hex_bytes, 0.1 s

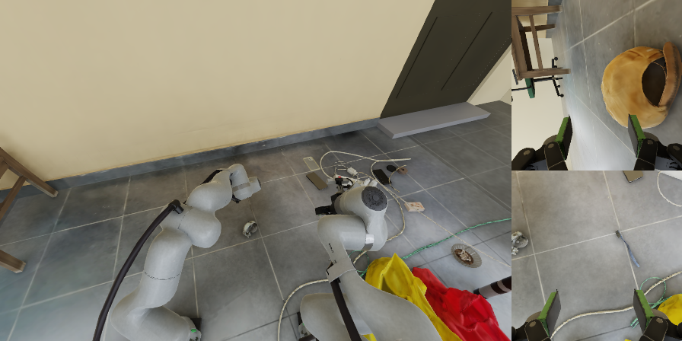R 305 754 485, -2 89 46, 100 -2 7, 88. L -302 990 702, -91 40 -8, 40 92 7, 70. Camera 1154, -1 72 70, 100 1 0

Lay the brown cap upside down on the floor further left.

8008008008008008000008007F58078038017F1330
